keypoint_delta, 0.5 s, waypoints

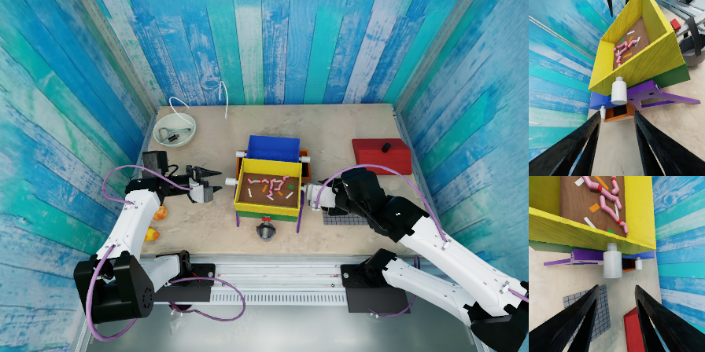R 154 653 323, -44 66 61, 13 -62 77, 43. L -160 659 361, 86 40 33, -5 71 -70, 44. Camera 852, -2 87 49, 100 2 0

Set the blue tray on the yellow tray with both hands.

R532495601499520445496540469 L500491609483527452489555483
